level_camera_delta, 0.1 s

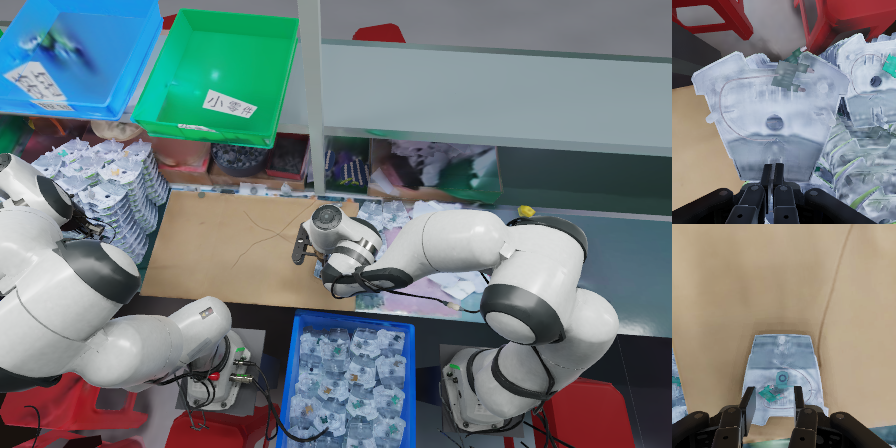R -18 1074 333, -1 100 -1, 21 1 98, 36. L -686 949 376, -1 100 -6, -96 0 26, 6. Camera 1155, 0 91 40, 100 0 0

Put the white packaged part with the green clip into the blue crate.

R497501503501500500499 L502495499500501500494
